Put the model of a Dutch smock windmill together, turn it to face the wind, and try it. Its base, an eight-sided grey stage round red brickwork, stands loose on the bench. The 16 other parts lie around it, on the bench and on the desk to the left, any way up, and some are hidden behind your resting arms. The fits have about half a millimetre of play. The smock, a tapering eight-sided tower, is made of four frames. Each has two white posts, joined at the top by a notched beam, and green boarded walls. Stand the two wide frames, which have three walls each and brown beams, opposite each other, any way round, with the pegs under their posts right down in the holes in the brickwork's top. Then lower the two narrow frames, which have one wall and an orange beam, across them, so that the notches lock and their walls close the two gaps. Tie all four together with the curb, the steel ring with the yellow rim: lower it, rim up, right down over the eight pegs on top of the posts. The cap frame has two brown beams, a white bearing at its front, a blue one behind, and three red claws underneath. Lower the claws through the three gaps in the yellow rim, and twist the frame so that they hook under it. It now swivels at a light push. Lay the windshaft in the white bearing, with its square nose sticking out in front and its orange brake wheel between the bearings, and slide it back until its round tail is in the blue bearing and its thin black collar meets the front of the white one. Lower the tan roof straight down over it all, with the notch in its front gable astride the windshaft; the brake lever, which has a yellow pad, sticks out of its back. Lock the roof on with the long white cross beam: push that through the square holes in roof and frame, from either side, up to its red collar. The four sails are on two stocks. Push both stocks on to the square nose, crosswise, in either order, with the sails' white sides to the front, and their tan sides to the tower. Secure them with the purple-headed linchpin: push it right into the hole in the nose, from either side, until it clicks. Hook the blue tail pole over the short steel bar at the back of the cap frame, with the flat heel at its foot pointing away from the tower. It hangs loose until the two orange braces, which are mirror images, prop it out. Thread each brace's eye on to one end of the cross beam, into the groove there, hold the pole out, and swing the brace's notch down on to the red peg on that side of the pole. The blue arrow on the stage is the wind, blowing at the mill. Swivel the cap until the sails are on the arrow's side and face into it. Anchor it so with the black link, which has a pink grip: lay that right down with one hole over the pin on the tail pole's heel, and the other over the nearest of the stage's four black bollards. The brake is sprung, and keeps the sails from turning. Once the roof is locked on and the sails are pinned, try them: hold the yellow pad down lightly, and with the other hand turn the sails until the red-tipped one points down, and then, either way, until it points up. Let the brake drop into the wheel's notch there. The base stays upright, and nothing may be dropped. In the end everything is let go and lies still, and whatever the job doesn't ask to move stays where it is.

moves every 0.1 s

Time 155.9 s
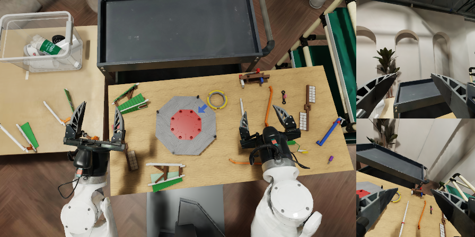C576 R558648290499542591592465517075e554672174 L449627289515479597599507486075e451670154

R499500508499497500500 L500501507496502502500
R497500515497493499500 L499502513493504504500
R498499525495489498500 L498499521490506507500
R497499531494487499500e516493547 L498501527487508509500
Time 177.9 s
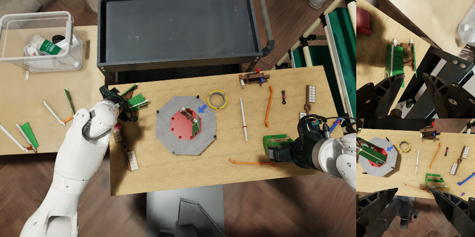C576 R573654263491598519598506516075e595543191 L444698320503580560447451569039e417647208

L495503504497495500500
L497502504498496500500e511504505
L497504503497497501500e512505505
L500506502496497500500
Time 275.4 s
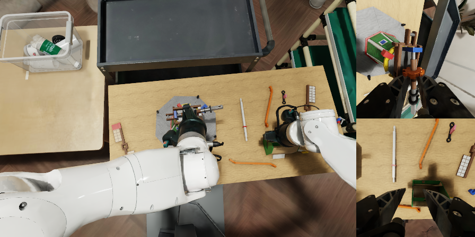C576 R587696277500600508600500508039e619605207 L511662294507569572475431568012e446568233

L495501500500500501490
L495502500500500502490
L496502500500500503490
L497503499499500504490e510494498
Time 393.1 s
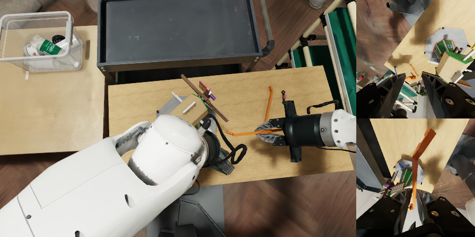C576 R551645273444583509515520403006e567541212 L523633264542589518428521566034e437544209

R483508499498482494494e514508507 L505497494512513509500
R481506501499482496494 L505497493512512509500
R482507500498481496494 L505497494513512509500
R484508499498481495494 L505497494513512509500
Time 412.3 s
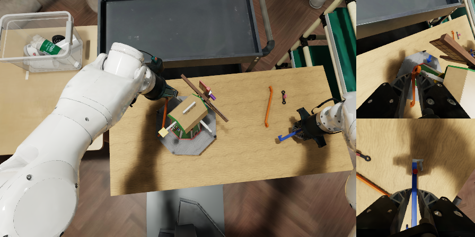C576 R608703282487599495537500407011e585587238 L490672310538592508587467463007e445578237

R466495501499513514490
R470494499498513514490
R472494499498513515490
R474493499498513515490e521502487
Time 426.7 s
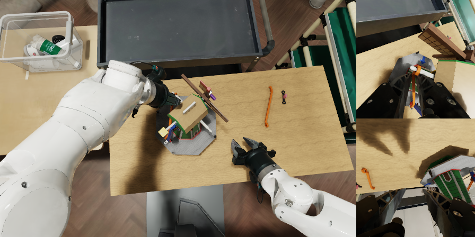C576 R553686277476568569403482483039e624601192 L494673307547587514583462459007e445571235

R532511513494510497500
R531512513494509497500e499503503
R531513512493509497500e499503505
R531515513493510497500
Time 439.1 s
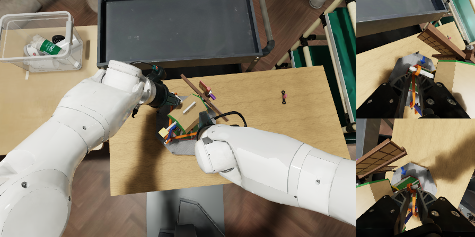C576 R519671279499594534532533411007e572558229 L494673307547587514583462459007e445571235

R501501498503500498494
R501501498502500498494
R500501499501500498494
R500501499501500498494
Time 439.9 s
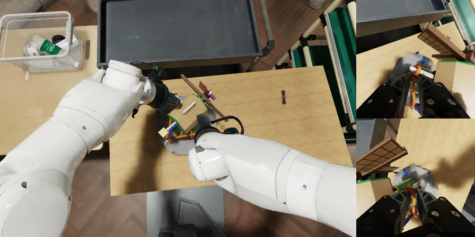C576 R519671279504592540534536413007e567556229 L494673307547587514583462459007e445571235

R502501500502501498494
R502501500
Re496498499
Re496498499
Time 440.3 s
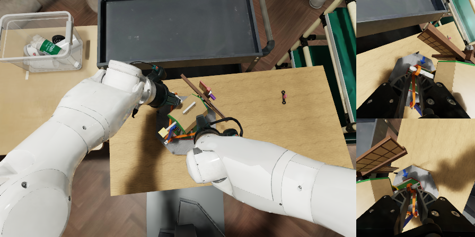C576 R519671279505591541534537413007e566556229 L494673307548587514583462459007e445571235

hold
hold
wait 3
R500500500499500500494
R500500500498500501494
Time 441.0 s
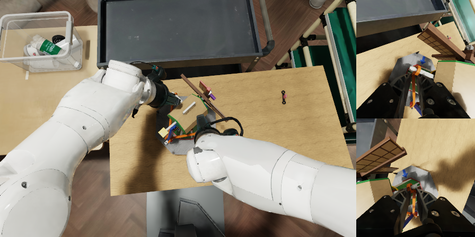C576 R519671279505592540534536413007e566555229 L494673307547587514583461459007e445571235

R500499500498500503494
R500499499497500504494
R500499499496500504494
R500499500496501504494
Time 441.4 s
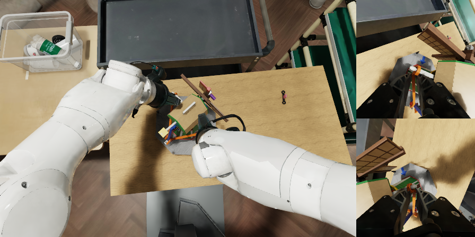C576 R519671278500594535532533411007e568555228 L494673307547587514583461459007e445571235

R501499502499501501494
R501499502502500498494
R500500500502500497494
R499500499502500498494
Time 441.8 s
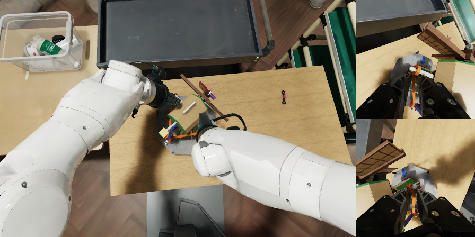C576 R519671279502593537532534411007e567555228 L494673307547587514583462459007e445571235

R499500500502499498494
R499501500502499498494
R500501500502500497494
R500500499502500497494e490496499
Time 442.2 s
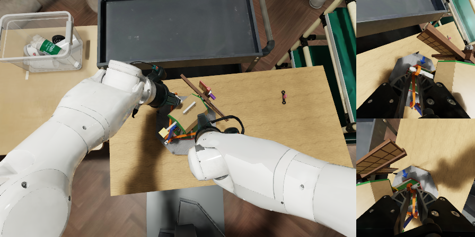C576 R519671279505592539533536413007e565555228 L494673307548587514583462459007e445571235

R500500499e489496498
R501500500502500498494
hold
hold
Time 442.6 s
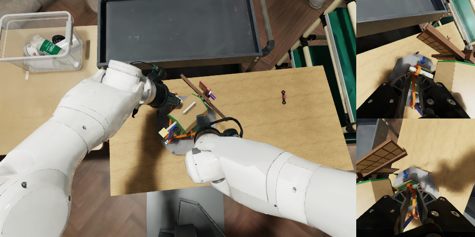C576 R519671279507591541534537413007e563554228 L494673307548587514583461459007e445571235

hold
hold
R500500499499500501494
R500500499498500501494
R499500499497500502494
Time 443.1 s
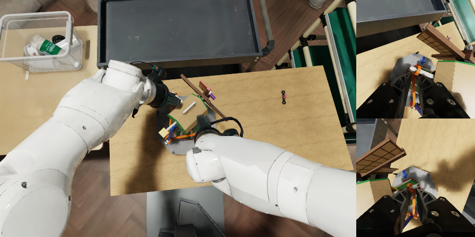C576 R519671278506592540534535413006e563554228 L494673307548587514583461459007e445571235

R499500500496501503494
R500500500497501503494
R500499501498501502494
R501500500500500500494
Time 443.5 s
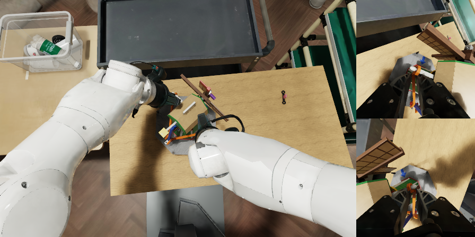C576 R519671278504593536532533411006e564554228 L494673307548587514583461459007e445571235

R501499502502500499494
R501500500502500498494
R500500499501500498494
R500500499501500498494
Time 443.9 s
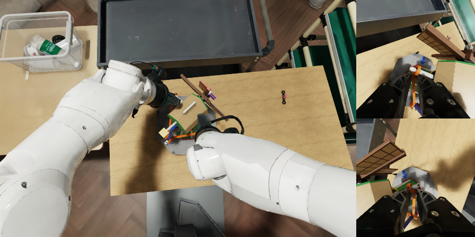C576 R520671279507592539533535412007e563554228 L494673307547587514583462459007e445571235

R500501500502500498494
R500501500502500498494e489497499
R500501499501500498494e488496498
R500500500502499498494
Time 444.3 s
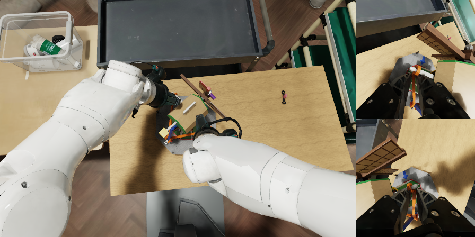C576 R519671279509590542534537413006e560553227 L494673307547587514583462459007e445571235

R501500500502500498494
hold
hold
hold
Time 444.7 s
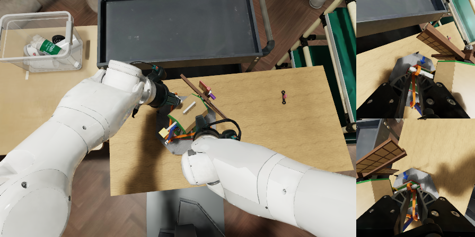C576 R520671279510590543534537414006e559553227 L494673307548587514583461459007e445571235

hold
R500500500499500500494
R500500499498500501494
R499500499497500502494
R499500499496501503494
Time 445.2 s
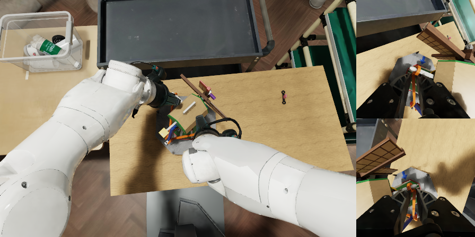C576 R520671278509591540533535412007e559553227 L494673306548587514583461459007e445571235

R499499501496501503494
R499499501497501502494
R500499502500500500494
R500499501502500499494
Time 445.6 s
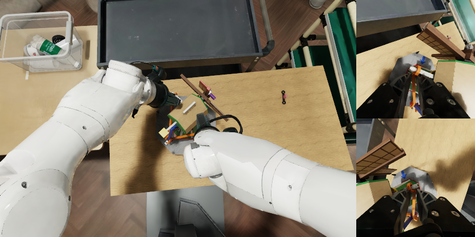C576 R520671279509592538532533411007e560553227 L494673306547587514583461459007e445571235

R500500500502500498494
R499500499501500498494
R500500500502500498494
R500501500502499498494e489497498
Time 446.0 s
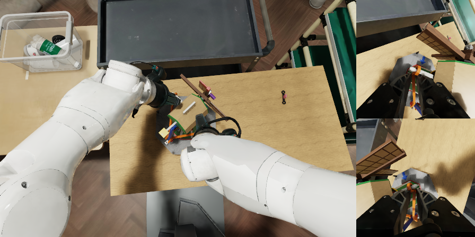C576 R520671279512591540533535412007e558553227 L494673307548587514583461459007e445571235

R500501500502499498494e488496497
R500500500502500498494
R501500500501500498494
R501500500501500498494
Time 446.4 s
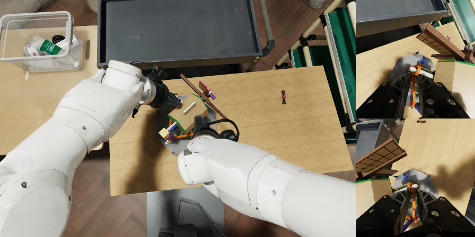C576 R520671279514589543534536413007e554552227 L494673307548587514583461459007e445571235

hold
Re494498498
Re495498498
hold
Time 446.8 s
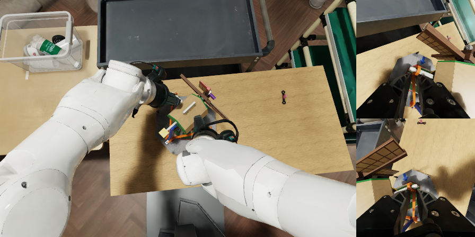C576 R520671279515589543535536414007e553551226 L494673307548587514583461459007e445571235

hold
hold
R500501500
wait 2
R499501499501500499494
R500501499e490498498
R500501500501500499494e489497497
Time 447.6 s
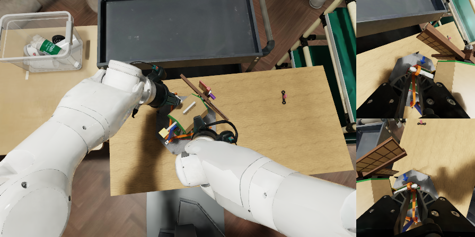C576 R520672279516588544535537414007e551551226 L494673307547587514583462459007e445571235

hold
R500500500501500499494
hold
hold
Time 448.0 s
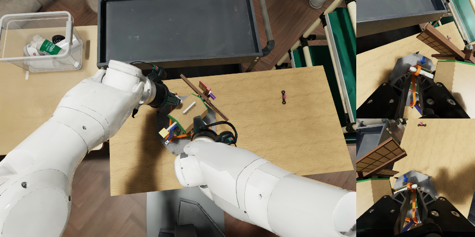C576 R520672279516588545535538414007e549551225 L494673307547587514583462459007e445571235

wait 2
R499500500 L500500501
R499500501
R498500501 L499500501
R498500501
Re494499498
Re494498498
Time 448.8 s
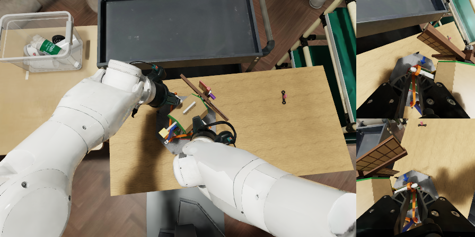C576 R519672279517588545535538414007e548551225 L494673307547587514583462459007e445571235

hold
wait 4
R499500501
R499500501500499499494
hold
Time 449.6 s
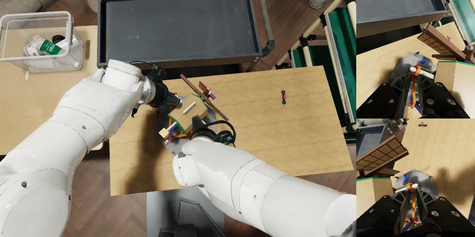C576 R519672280517587545536537414007e547551225 L494673307547587514583462459007e445571235

hold
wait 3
R500500500499500500514 L500500500500500500514
R500500500499500500512 L500500500500500500512
R500500501500500500508 L500500500500500500508
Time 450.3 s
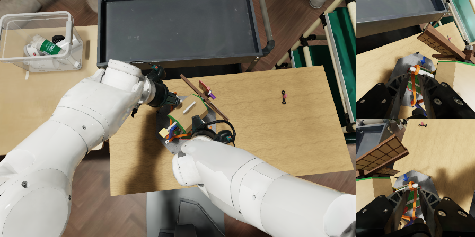C576 R519672280517588545536537414017e547551225 L494673307547587514583462459017e445571235

hold
hold
hold
R499496498 L498496500
R498492496 L496492499
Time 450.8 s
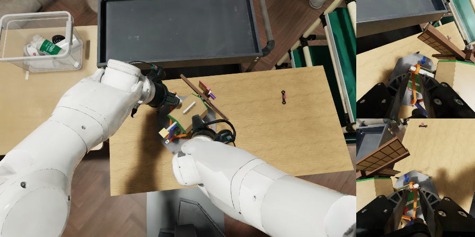C576 R519671280517588545536537414017e547550224 L493672307547587514583462459017e445571234

R495483491 L491483498
R494476486 L487476497
R493471485 L481477493503501499500
R493470484 L477482488506503499500
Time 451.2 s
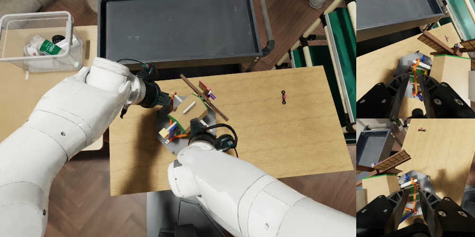C576 R517661274517588545536537414017e549543217 L487665304548587515582463456017e440565230

R494469485501500501523e502480471 L474490483508505500527
R496469485501501502523e503480469 L474495482509505499527e465489479
R509475494502506505513 L474498480508505499515e462493479
R521482503503511509500 L473497481509505498500
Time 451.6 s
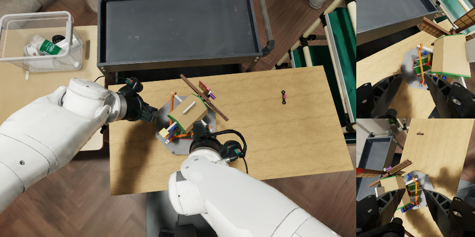C576 R519649271515588546529541413039e553537207 L476664296548585522578470445045e428560221

R530492508503514510500 L473497481509505499500
R531497511504514510500 L474497480509505499500
R532500511504513511500 L476496481509505498500
R532501511503513511500 L475497481509505498500
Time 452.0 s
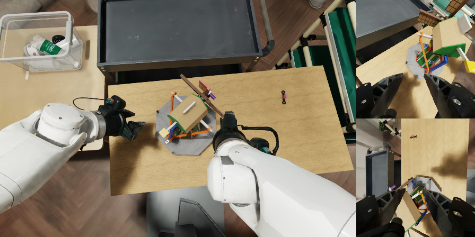C576 R531648277510587548504548412039e567537206 L465664287550581529573478435045e417558211

R532503511503514510500e527505497 L475497481509505499500e469503472
R531504512504514511500 L476497481509506499500e470505470
R531507511503514511500 L476496483510505498500
R531508511503514510500 L476496481509505498500
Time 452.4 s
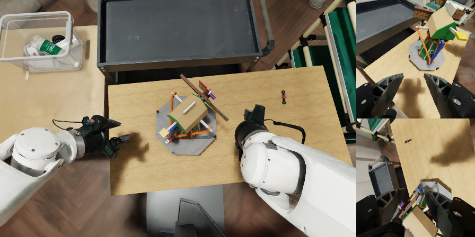C576 R544649283507586551478551417039e579541205 L454665278553578534566487426045e407559200

R530510511503513510500 L477496481509506498500
R530511512503513510500 L477496483510506498500
R530513512503513510500 L477496483510505498500
R529514512503513510500 L477496483510505499500
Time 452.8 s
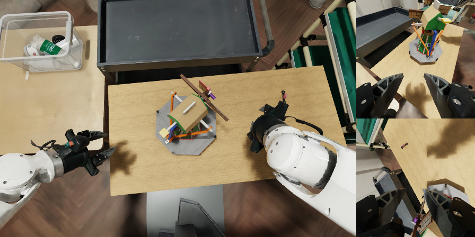C576 R556654289504584554456550425039e589546206 L443665270557572540560497420045e401560190

R529515511503513510500 L488495491506503499500
R528515511503513510500 L499495499
R528517511503512510500 L502497502
R528518512503512510500 L502498501
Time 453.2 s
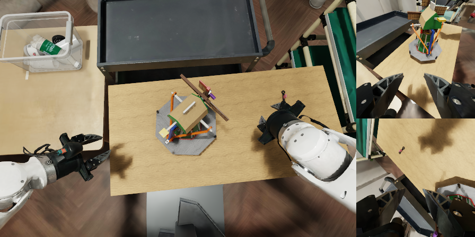C576 R568660294501582558436545437039e598553207 L441664268557571541558499419045e400561186

R529519511503512509500 L502498501
R528518511503512509500 L502498501
R527520510503512509500 L501498501
R526520511503512509500 L501498501
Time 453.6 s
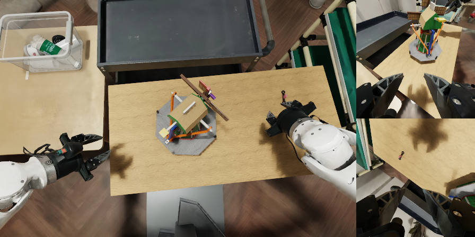C576 R579668300501579561421538452039e605562209 L441664268558571541558499419045e400561186

R526522510502512509500
R526522510503511508500
R524522510503511508500
R524523510503511508500
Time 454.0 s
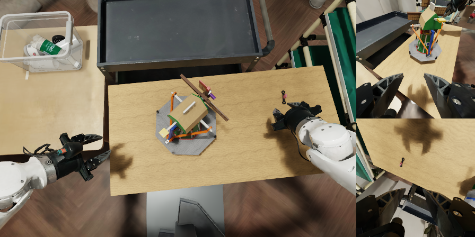C576 R589677304501577564410529467039e609571211 L442664268558571541558499419045e400561186

R523523511503510508500
R523524510502510508500
R523524510503510508500
R522524509503510508500
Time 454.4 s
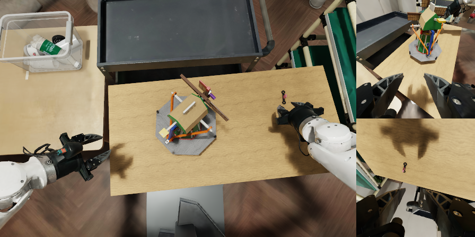C576 R598687309502574567404519481039e611580214 L442664268558571541558499419045e400561186

R522526508502510507500
R522525510503510507500
R521523508502509507500
R518520506502507506500
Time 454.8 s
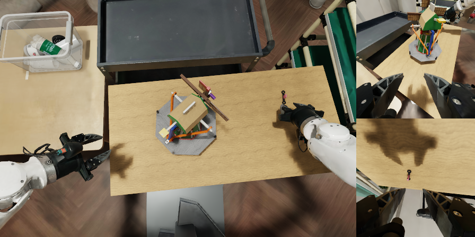C576 R607697313503573569401509494039e611589217 L442664268558571541558499419045e400561186

R514515506502506504500
R508509503501503502500
R504506504501502502500
R506507504501503503500
